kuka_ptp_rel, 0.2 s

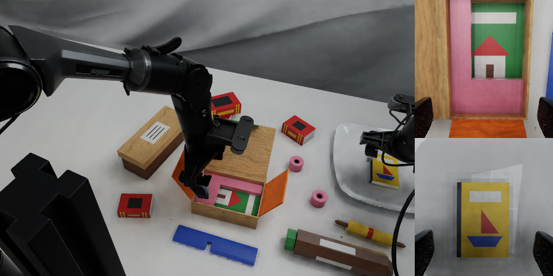R joints 0 121 -82 -1 37 1, 473 -295 63, 34 0 -94, 0 -100 0, 86. L joints -28 113 -76 -11 53 59, 304 47 82, 1 -18 -98, -100 -4 -1, 90. Camera -100 -86 616, 66 23 -72, 32 -95 0

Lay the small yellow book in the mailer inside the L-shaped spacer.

R: PTP_REL {A1 0.40, A2 3.67, A3 -1.09, A4 -0.84, A5 -2.47, A6 0.56}
R: GRIP(85.6)
L: PTP_REL {A1 0.03, A2 0.02, A3 -0.06, A4 -0.10, A5 0.00, A6 -0.01}
L: GRIP(90.9)
